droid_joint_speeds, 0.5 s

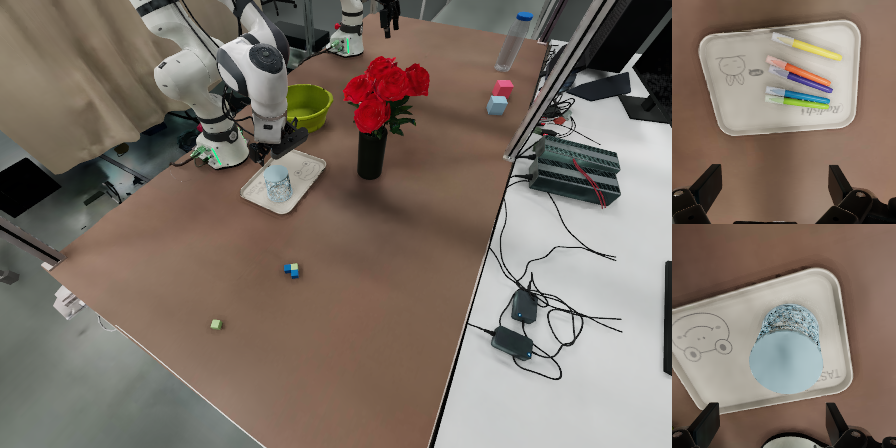R joints -3 -21 -11 -157 -1 119 2, 289 -585 167, -28 11 -95, -25 -97 -4, 89. L joints -51 -16 3 -142 17 135 121, 358 198 267, 26 0 -97, -1 100 0, 88. Camera 820 -1090 765, -30 50 -81, 87 49 -2

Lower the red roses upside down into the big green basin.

[0.00, -0.13, 0.01, 0.11, 0.00, -0.23, 0.00, 0.00, 0.00, 0.00, 0.00, 0.00, 0.00, 0.00, 0.00, 0.00]
